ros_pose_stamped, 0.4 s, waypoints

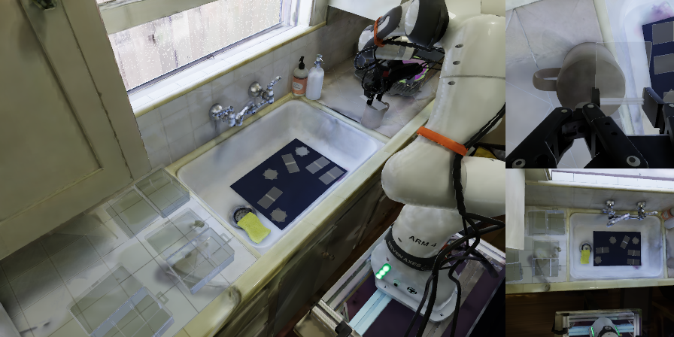R 430 -510 127, 0 1 -100, 22 98 1, 46. Camera -49 565 868, 51 -46 -73, -67 -74 0
pose: {position: {x: 0.4298, y: -0.5102, z: 0.1267}, orientation: {x: -0.111, y: -0.994, z: -0.007, w: 0.002}}
gripper: {position: 0.0460}

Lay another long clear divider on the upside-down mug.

pose: {position: {x: 0.4293, y: -0.5133, z: 0.1123}, orientation: {x: -0.110, y: -0.994, z: -0.004, w: 0.001}}
gripper: {position: 0.0059}
